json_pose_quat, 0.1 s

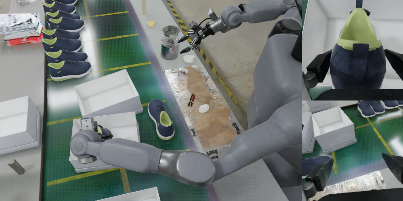R 422 -340 260, 77 20 -60, 26 -97 0, 88. L 706 213 126, 21 -52 -83, -93 -37 0, 88. Camera 367 700 1039, 13 -63 -76, -98 -20 0
{"right": {"position": [0.422, -0.340, 0.260], "rotation": [0.055, -0.887, -0.116, -0.443], "gripper": 0.088}, "left": {"position": [0.706, 0.213, 0.126], "rotation": [0.165, 0.791, -0.536, 0.243], "gripper": 0.088}}

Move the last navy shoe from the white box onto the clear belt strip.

{"left": {"position": [0.711, 0.210, 0.125], "rotation": [0.186, 0.784, -0.541, 0.241], "gripper": 0.084}}
